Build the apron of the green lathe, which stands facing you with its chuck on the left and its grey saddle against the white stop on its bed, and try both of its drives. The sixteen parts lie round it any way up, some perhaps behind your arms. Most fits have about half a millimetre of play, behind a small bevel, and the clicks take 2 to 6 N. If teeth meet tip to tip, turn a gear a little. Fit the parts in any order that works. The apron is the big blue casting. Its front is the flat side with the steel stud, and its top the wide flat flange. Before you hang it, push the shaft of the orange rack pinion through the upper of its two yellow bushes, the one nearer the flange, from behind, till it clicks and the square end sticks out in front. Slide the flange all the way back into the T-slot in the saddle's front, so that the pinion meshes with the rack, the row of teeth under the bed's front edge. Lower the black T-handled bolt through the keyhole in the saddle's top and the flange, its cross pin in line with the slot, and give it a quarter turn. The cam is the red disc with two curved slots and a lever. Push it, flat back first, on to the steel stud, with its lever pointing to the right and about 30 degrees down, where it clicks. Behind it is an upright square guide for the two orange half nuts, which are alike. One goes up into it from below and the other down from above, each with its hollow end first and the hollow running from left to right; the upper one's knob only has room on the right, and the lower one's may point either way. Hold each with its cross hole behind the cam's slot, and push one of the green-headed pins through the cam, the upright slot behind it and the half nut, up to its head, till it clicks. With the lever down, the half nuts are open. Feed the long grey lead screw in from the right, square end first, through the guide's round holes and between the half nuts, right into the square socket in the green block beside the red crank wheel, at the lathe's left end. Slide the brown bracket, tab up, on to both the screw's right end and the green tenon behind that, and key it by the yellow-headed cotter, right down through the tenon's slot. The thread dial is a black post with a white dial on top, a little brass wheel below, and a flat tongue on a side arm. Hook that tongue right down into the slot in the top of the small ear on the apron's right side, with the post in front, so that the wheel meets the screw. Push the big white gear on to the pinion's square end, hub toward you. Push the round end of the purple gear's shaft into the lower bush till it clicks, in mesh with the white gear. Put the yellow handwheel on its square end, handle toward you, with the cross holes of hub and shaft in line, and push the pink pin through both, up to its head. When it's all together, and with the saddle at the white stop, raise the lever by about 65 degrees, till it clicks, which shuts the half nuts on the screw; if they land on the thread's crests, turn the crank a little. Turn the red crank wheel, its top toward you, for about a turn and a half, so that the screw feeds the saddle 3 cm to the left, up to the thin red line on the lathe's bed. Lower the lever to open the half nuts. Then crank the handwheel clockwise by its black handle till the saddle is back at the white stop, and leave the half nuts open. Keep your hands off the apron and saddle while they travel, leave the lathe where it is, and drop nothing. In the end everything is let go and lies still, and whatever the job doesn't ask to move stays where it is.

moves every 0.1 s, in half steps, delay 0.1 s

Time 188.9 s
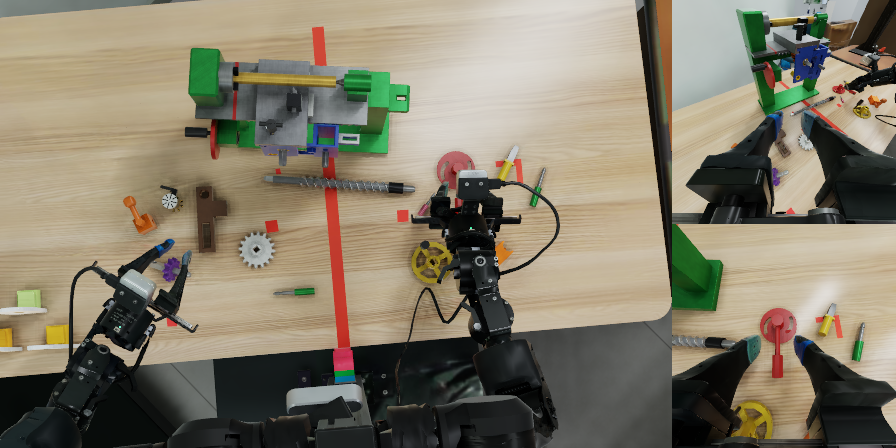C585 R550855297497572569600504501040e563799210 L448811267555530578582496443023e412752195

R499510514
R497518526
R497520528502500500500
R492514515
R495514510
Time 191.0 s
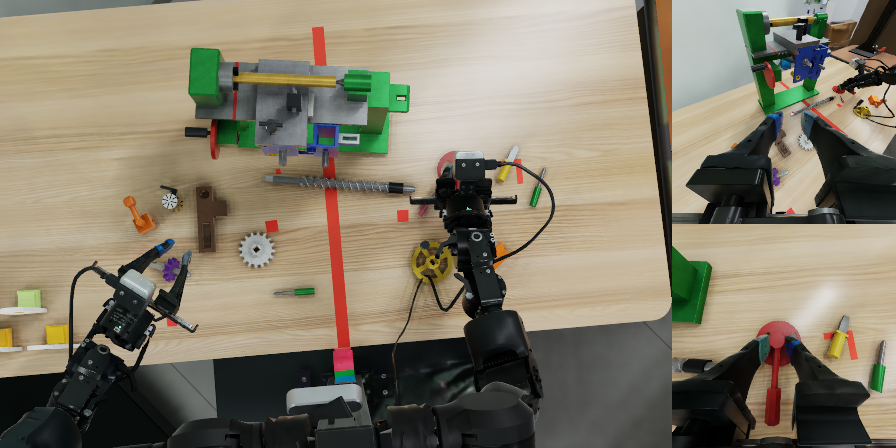C585 R550861306496572570600504502017e559799219 L448811267555530578582496443023e412752195

hold
R498472496502498496490
R497444494503496494490
R488440497510486483490
R482456496515478473490
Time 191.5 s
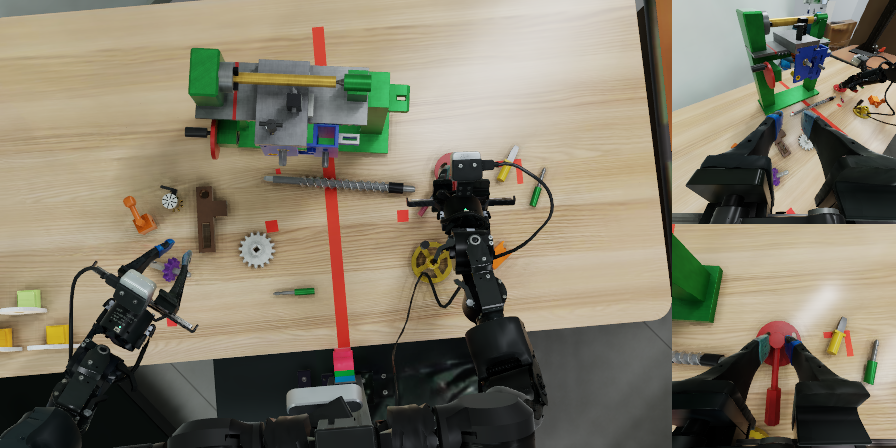C585 R549854305497571571600499505017e561799216 L448811267555530578582496443023e412752195

R471472487515474471490
R473476485513474471490
R475474487515474471490
R475472489515474473490
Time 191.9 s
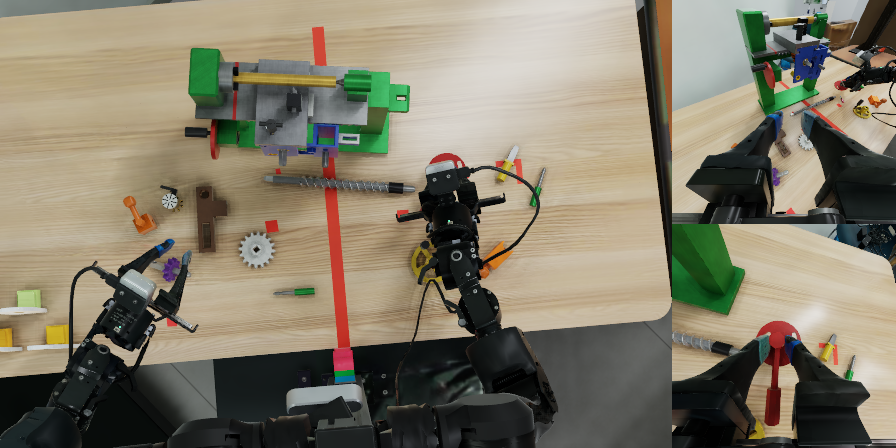C585 R542850302497565576595479522017e564798213 L448811267555530578582496443023e412752195

R475474487513474473490
R475474487513474471490
R473474487515474471490
R473476487515474473490
